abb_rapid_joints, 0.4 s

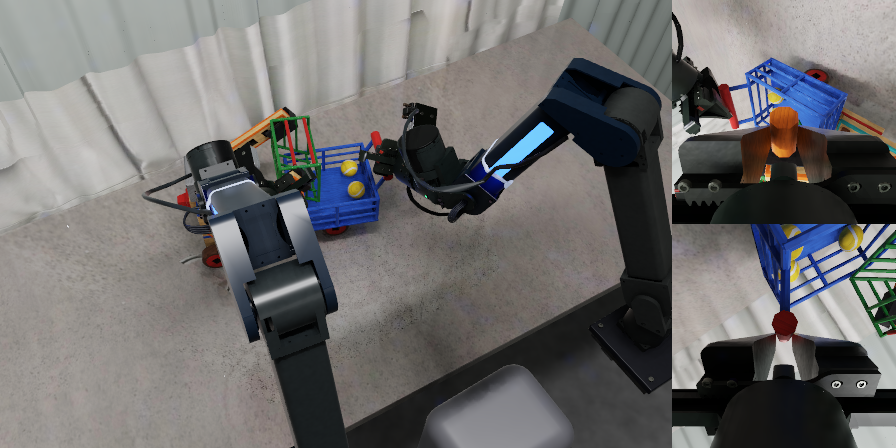R joints 26 118 50 39 27 45, 472 -112 172, 89 -5 -45, 29 83 48, 17. L joints -7 110 72 -23 40 -9, 414 87 211, 25 -69 -68, 24 73 -64, 22. Camera -169 354 1037, 51 -29 -81, -51 -86 -1
T_ROB_R: MoveAbsJ [25.9,117.5,50.5,38.7,26.5,45.0], vmax, fine, tool0;
T_ROB_R: g_MoveTo 16.8;
T_ROB_L: MoveAbsJ [-7.0,109.9,72.0,-23.1,40.0,-9.2], vmax, fine, tool0;
T_ROB_L: g_MoveTo 21.7;

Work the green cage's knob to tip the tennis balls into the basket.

T_ROB_R: g_MoveTo 0.0;
T_ROB_L: MoveAbsJ [-7.1,109.6,70.9,-19.6,39.3,-11.0], vmax, fine, tool0;
T_ROB_L: g_MoveTo 0.0;
